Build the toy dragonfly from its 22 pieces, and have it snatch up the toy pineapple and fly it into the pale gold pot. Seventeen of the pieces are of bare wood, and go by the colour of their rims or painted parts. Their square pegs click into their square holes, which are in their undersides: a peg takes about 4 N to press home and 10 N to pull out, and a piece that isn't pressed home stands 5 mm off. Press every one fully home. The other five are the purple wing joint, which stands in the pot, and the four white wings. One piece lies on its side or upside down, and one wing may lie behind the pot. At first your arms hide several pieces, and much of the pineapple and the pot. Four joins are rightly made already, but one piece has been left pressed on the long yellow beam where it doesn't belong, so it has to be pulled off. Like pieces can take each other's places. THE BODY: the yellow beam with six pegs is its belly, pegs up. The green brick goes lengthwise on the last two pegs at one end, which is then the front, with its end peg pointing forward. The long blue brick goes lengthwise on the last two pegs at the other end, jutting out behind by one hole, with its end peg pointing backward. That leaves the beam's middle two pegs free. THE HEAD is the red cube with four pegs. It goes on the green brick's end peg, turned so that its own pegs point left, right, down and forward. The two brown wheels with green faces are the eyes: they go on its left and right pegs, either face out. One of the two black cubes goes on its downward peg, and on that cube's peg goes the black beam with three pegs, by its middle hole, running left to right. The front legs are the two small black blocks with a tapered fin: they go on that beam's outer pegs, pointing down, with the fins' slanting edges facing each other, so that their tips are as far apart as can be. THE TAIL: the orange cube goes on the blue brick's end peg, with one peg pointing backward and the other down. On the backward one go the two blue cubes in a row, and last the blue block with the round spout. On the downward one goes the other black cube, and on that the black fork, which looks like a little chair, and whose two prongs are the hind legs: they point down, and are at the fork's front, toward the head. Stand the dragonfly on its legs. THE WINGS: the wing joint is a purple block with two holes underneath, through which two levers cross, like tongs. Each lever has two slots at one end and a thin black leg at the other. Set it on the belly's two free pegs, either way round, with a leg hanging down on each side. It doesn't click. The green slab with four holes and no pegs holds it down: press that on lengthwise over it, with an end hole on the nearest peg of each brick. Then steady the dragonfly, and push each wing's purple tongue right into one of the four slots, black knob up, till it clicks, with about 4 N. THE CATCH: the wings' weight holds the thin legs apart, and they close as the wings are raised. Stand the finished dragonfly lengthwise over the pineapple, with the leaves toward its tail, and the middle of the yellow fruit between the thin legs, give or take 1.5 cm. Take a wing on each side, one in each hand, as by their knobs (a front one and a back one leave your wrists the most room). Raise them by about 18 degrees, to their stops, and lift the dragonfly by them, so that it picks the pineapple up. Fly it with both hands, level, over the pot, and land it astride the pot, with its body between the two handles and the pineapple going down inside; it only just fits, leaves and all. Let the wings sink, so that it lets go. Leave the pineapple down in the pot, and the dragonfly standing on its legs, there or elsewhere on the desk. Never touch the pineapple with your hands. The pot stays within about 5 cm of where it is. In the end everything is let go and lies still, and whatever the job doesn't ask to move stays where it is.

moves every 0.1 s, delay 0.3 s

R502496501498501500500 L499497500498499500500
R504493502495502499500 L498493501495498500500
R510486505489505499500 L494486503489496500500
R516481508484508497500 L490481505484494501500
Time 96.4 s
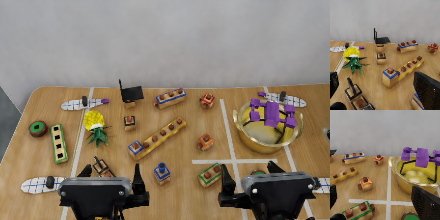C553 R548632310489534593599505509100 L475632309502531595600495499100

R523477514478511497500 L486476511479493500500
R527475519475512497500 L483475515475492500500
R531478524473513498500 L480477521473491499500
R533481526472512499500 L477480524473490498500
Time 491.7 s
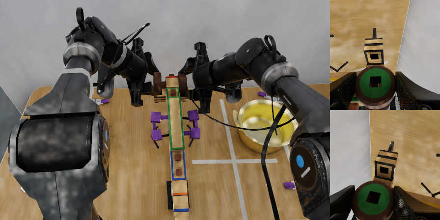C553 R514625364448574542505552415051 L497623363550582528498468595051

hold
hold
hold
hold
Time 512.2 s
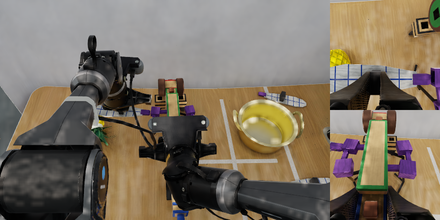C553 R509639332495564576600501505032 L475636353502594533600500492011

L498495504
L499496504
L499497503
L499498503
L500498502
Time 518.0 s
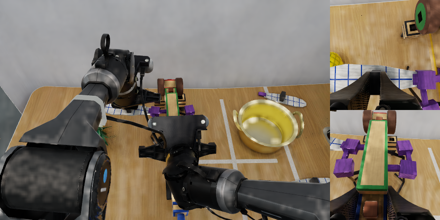C553 R508639333494564576600501507032 L480635353502594533600502491011

R510501500500505499490 L501499500500500501490
R510501500500505499490 L501499500500501501520
R509500500500505499490 L502499500500501501520
R509500500500505499490 L503499500500501500515
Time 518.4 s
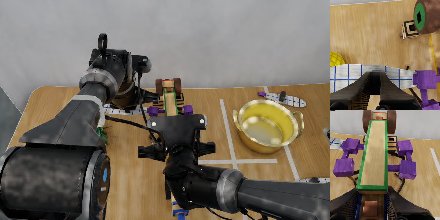C553 R508639333493564576600502508032 L479635353502594533600502491011

R512500501500506499490
R513500501500506499490
R513500501500506499490
R512500501500506499490
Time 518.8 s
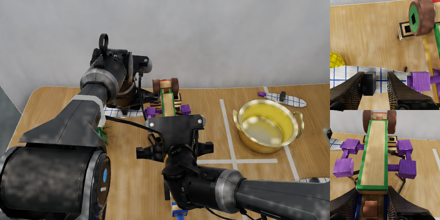C553 R507639332492564576600502509032 L479635353501594533600502490030

R511501501500506499490
R510501501500505499490
R510500501501504499490
R509501502501504499490
R508501501501503499490
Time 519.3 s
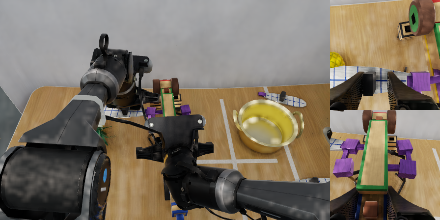C553 R507639332492565576600502509032 L479635353501594533599502490030

R507501501
R505501501
R504501501
R504501501
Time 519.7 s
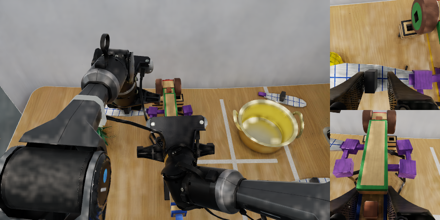C553 R507639332494564576600503506032 L480635353501594533599502490030

R504501500
R503501500
R503501500
R502501500
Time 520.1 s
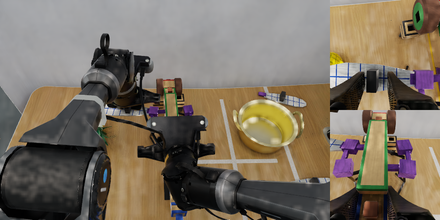C553 R508639332494564576600503506032 L480635353501594533599502490030

R502501500
R502501500
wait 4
L499497498
L499494497
L500486494
L500479492
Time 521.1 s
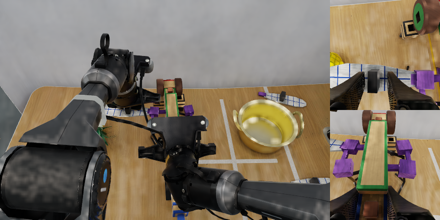C553 R508639332494564577600501506032 L480635353502594533599502490030

L492477489499501500500
L484479487499501501500
L469493483497501502511
L457504481496501503511
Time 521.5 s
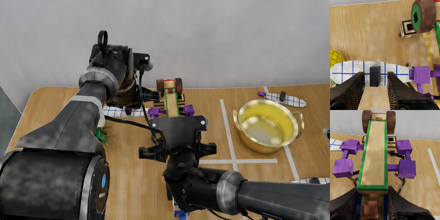C553 R509639332495564577600500507032 L480631352502595532599502490030

L445520475494499502506
L438531469493499501500
L437536462494497500500
L438536459495495499500
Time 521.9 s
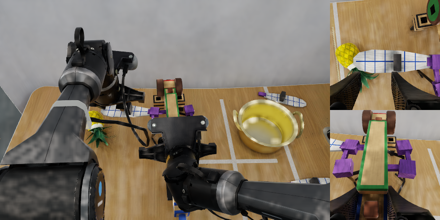C553 R509639332495564577600500507032 L469629347500596530599503490041

L442536453497493499500
L446536449497493498500
L454534448498493498500
L462531448499493498500
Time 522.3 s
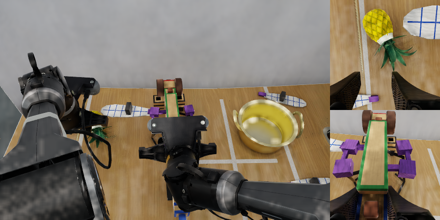C553 R509639332495564577600500507032 L447640335499597522600502496041

L474525458499494499500
L482520466500495499500
L491513480500497499500
L497508490
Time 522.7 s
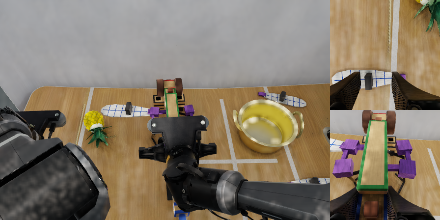C553 R509639332495564577600500507032 L431649318499598521600500505041

L500505496
L501505497
L502505497
L502505497
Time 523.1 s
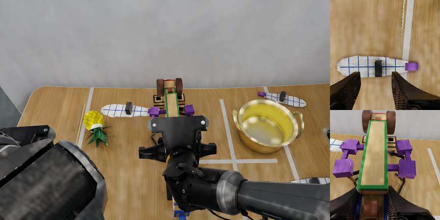C553 R509639332495564577600500507032 L428652312499598521600500508041

L501504498
L501502499
hold
hold
hold
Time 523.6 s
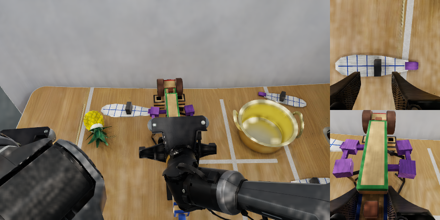C553 R509639332495564577600501506032 L428653312499598521600499508041

L501505502500500500494
L501510503500500501494
L501518505
L501522506
L500522507
L500520506
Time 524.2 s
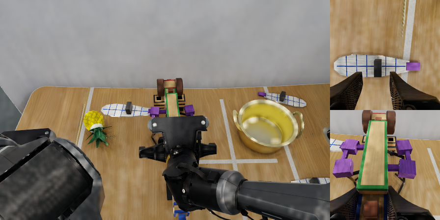C553 R509639332495564577600501506032 L428655311499598521600499509036

L500515505
L500511504
L500506503
L501503503
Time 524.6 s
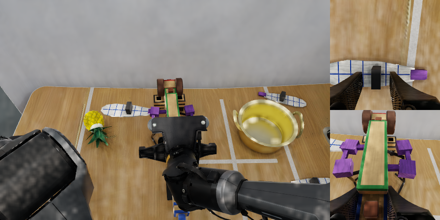C553 R509639332495564577600501506032 L428663313499598520600499510036

L502501502
L502501501
L502501501
hold
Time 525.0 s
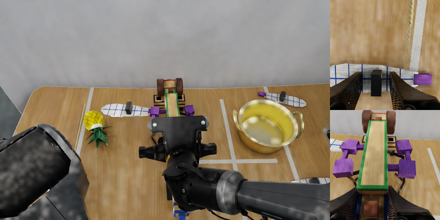C553 R509639332495564577600501506032 L428665314498598521600500510036

L501500501500501500464
L501500501500500500464
L500500500500500500479
L500500500500500500489
L500500500500500500489
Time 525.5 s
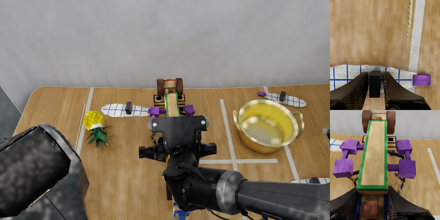C553 R509639332495564577600501506032 L428665314498598521600500509016

L500500500500500500489
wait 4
L500497500
L500494500
L500488500
L500483500
L505474507
L509468513
L521462523499500500490
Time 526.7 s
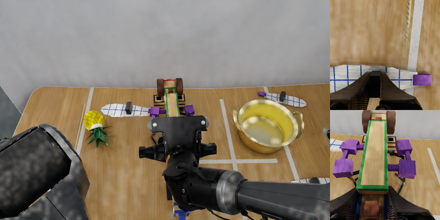C553 R509639332495564577600501506032 L429664314499598521600499509011

L530459529
L542457534498498500490
L551457535498496500490
L558461531499494501490
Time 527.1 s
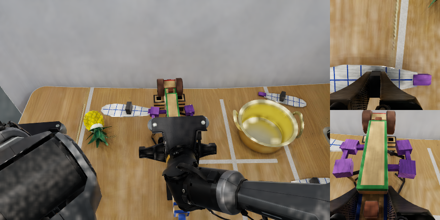C553 R509639332495564577600501506032 L433655319499598520600499508011

L561465527500493501490
L557472521502493501490
L553477517502494501490
L542482511503495501490
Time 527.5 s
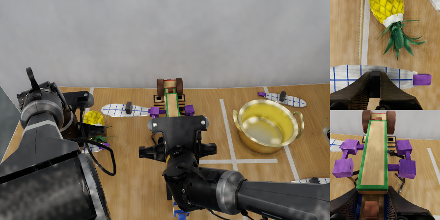C553 R509639332495564577600501506032 L451644331500598517599498510011

L532485508503495501490
L519489505502497501490
L511491503
L505492502
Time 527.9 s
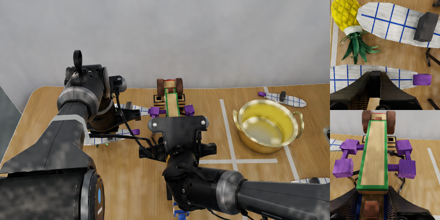C553 R509639332495564577600501506032 L469639336499598518599498515011

L503493502
L500493502
L499494502
L498494501
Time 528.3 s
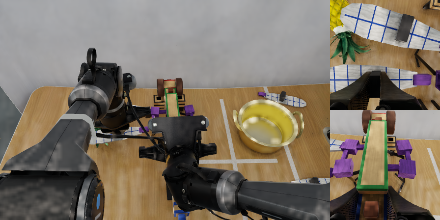C553 R509639332495564577600501506032 L474638336499598518599498517011

L498494501
L498494501
L498494501
L498495501
L498496501
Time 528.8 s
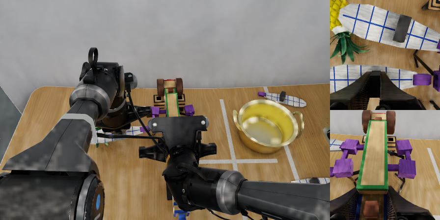C553 R509639332495564577600501506032 L475638337499598518599498517011

L499497500
L500497500
hold
hold
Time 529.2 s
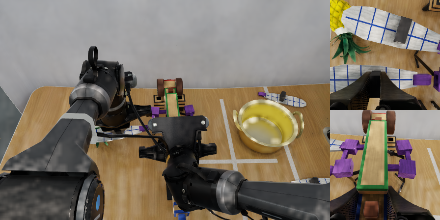C553 R509639332495564577600501506032 L474637337498598519599499517011

hold
hold
hold
hold
L500499500
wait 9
L502500499
L503500499
L504500500
L503500500
L504500500
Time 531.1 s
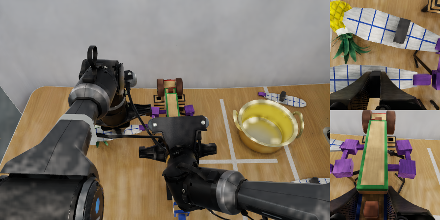C553 R509639332495564577600501506032 L474636337498598519599499517011

L504500501
L504500501
L503500501
L502501501
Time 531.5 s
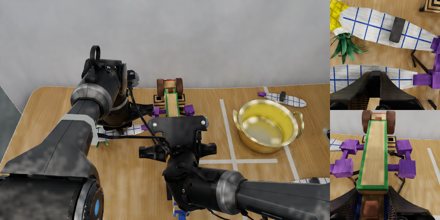C553 R509639332495564577600501506032 L476636337498598519599499517011

hold
hold
hold
hold
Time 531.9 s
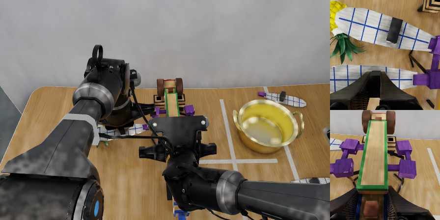C553 R509639332495564577600501506032 L477636337498598519599499517011

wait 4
L502500500500498502490
L504498499500497504490
L506498500500497504490
L505499500499498503490
R497500500500499501490 L505500501500499501490
R494499499500497501490 L508500503501500499490
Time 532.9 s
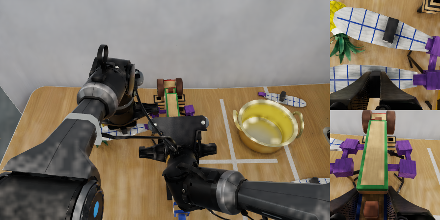C553 R509639332495564577600501506032 L478635337495598520598501519011

R490499498500496502490 L512500504501500497490
R485499497500494503490 L515500505502500495490
R484499497499493503490 L515499505502500496490
R483499497499493503490 L513499505502500497490
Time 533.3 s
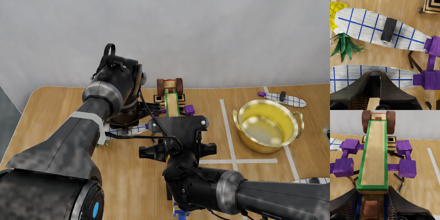C553 R509639332495564577600501506032 L478635337492598519598504519011

R484498497500493503490 L509499504502498497490
R484498497500493503490 L507499503502498497490
R484498497500493503490 L507500503502498495490
R484498497500493503490 L507500504503499494490
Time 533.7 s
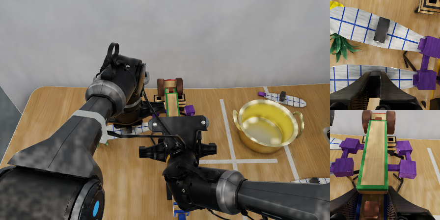C553 R509639332495564577600501506032 L481635337493598519598503520011

R485498497500493503490 L507500505503501495490
R485498497500493503490 L507500506503502496490
R485499497500494502490 L507499505502503498490
R486499497499494502490 L509499505502503499490
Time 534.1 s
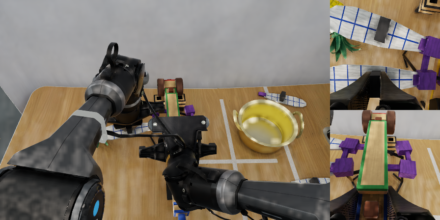C553 R509639332495564577600501506032 L481635337494598519598502521011

R487498497499495502490 L508499504502501498490
R487499497499495502490 L508499504502499497490
R497500499500499501490 L502500501501499499490
R507500501500503499490 L496500499500500502490
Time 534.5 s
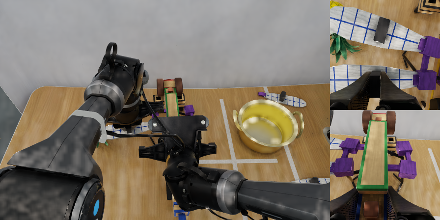C553 R509639333494564577600501506032 L480635337494598519598502520011

R507500501500503499490 L497500499500500501520
R507500501500503499490 L499500499500500500520
R507500501500504499490 L500500500500500500515
R508500501500504499490
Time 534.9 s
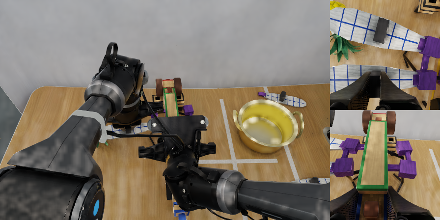C553 R508639332493564577600501507032 L480635337493598519598503520013

R510500502500505499490
R511500502500506499490
R510500502500505499490
R510500502500505499490
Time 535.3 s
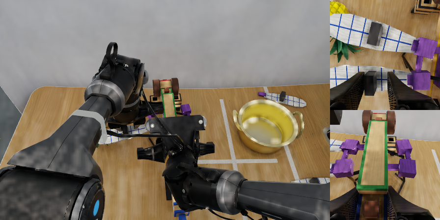C553 R507639332492564577600501510032 L480635337493598519598503520030

R509500501500505499490
R508501501500504499490
R508501501500504499490
R507501501501503499490
R507500501
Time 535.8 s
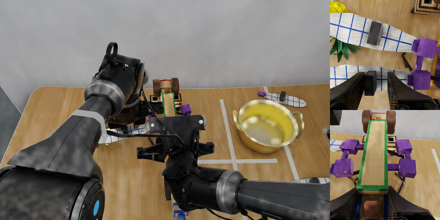C553 R507639332492564576600502509032 L480635337493598519598503520030

R506501501
R506501501
R505501501
R504501501
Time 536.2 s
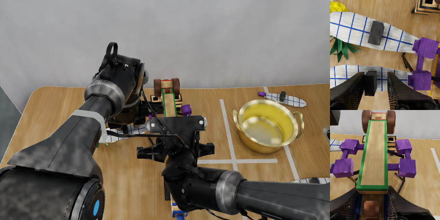C553 R507639332493564577600502507032 L480635337493598519598503520030

R502501501
R502501501
R502501500
R502501501
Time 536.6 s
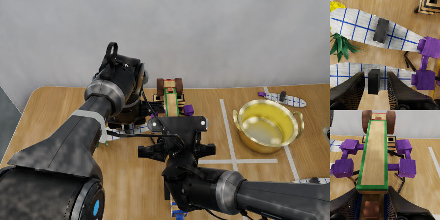C553 R508639332494564577600503505032 L480635337493598519598503520030

R502501500
hold
hold
hold
hold
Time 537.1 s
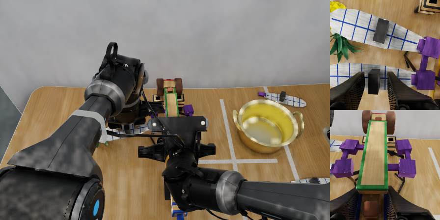C553 R508639332494563577600503506032 L480635337493598519598503520030

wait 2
R501500500
R500500500 L500500501
R500500500500500500514
R499500500500501502509
R498499500500501503505
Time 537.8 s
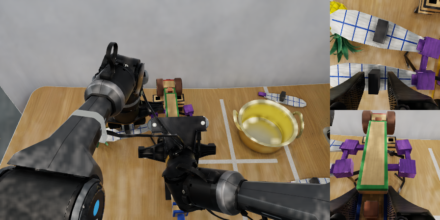C553 R508639332494563577600501507032 L480635337493598519598503520030

R495498500500500503500
R495498500
R495498500
R495495498
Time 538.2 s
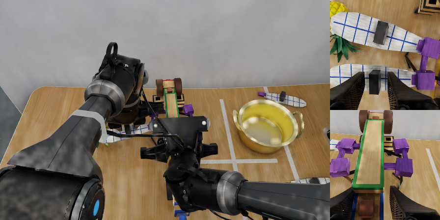C553 R510640332496564577600500506041 L480635337493598519598503520030

R496492497
R496485492
R497478488501500502500
R501471491
